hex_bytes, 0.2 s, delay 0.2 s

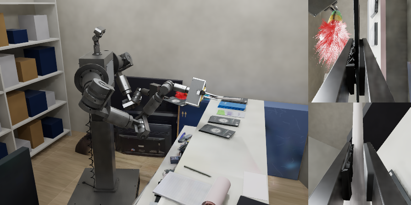R 370 533 1541, 93 17 -32, -31 84 -44, 9. L 97 652 1868, 71 0 -71, 0 100 0, 3. Base. Camera 1054, 0 34 94, 100 0 0

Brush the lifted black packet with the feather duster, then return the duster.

7EF818801800800800FFF800800800800800800FFF800800800
